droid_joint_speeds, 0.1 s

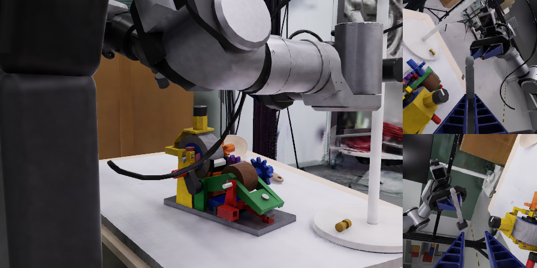R joints -18 -25 9 -81 -109 83 -113, 301 -16 266, 0 99 -10, 33 -9 -94, 28. L joints 9 58 -13 -109 -46 -52 -46, 266 125 280, 28 -93 -22, -46 -33 82, 10. Camera -261 -909 385, 47 86 -21, 88 -48 0

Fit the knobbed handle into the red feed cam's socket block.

[0.00, 0.00, 0.00, 0.00, 0.00, 0.00, 0.00, 0.73, -0.22, -0.24, -0.14, 0.25, 0.09, -0.10, -0.01, 1.00]
